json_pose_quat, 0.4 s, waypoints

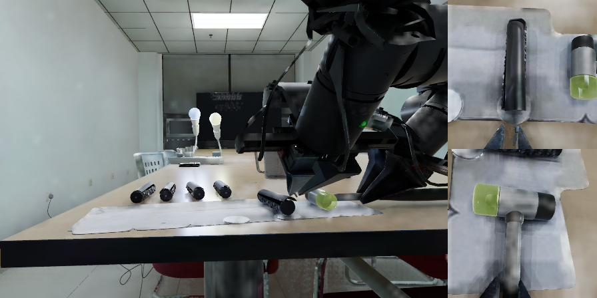R 391 -219 21, 5 69 -72, 98 11 17, 11. L 296 -93 43, 69 15 -70, 22 -98 1, 6. Camera -46 -13 97, 100 2 -2, 2 -100 -1
{"right": {"position": [0.391, -0.219, 0.021], "rotation": [0.217, -0.593, -0.714, -0.302], "gripper": 0.011}, "left": {"position": [0.296, -0.093, 0.043], "rotation": [0.038, -0.918, -0.102, -0.382], "gripper": 0.006}}

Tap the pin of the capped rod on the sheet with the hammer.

{"right": {"position": [0.390, -0.218, 0.022], "rotation": [0.220, -0.593, -0.713, -0.304], "gripper": 0.040}}
